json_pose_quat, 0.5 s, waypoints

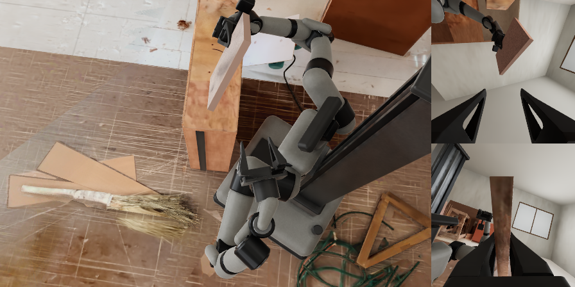R 311 -42 876, -44 72 54, 89 31 32, 19. L 106 176 912, 69 -72 7, 72 69 2, 64. Camera 42 448 1743, 17 -25 -95, -83 -55 0
{"right": {"position": [0.311, -0.042, 0.876], "rotation": [0.667, -0.147, -0.458, -0.569], "gripper": 0.019}, "left": {"position": [0.106, 0.176, 0.912], "rotation": [0.676, 0.274, 0.624, -0.280], "gripper": 0.064}}

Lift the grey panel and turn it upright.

{"right": {"position": [0.290, -0.015, 0.906], "rotation": [0.795, -0.144, -0.394, -0.439], "gripper": 0.000}, "left": {"rotation": [0.671, 0.276, 0.629, -0.280], "gripper": 0.065}}
